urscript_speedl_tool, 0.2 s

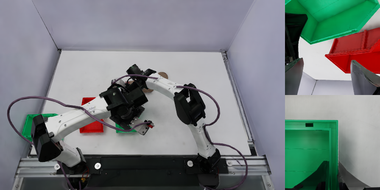R -74 894 511, -63 77 -9, -4 8 100, 8. L -79 760 378, 9 96 28, -57 28 -78, 62. Camera 946, 1 85 52, 100 -1 0

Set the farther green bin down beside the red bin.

speedl(in_tool([-0.017, 0.000, 0.015, 0.00, 0.00, 0.00]), a=5) # right
rq_move(255) # right
speedl(in_tool([-0.070, 0.049, -0.019, 0.25, -0.16, -0.68]), a=5) # left
rq_move(72) # left
